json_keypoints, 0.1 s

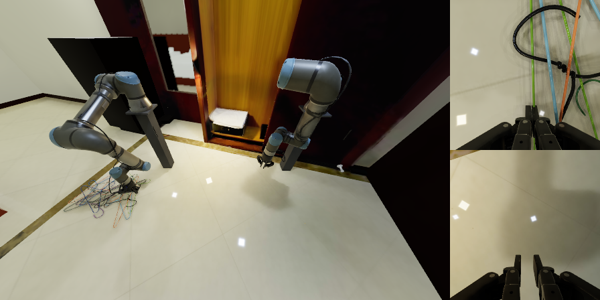R -233 -292 293, 10 4 -99, -51 -85 -8, 20. L -340 805 24, 0 -1 -100, -25 97 -1, 3. Camera -891 -8 1075, 73 2 -68, 3 -100 0
{"right": {"points": [-245.1, -296.7, 411.9, -222.4, -275.4, 294.3, -242.9, -309.4, 290.9]}, "left": {"points": [-340.1, 805.3, 144.2, -342.7, 816.0, 24.2, -336.8, 793.3, 24.3]}}

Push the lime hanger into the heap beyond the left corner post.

{"right": {"points": [-245.1, -296.6, 411.9, -222.3, -275.3, 294.3, -242.9, -309.5, 290.9]}, "left": {"points": [-341.1, 805.4, 145.8, -346.0, 825.2, 25.7, -335.5, 784.1, 25.9]}}
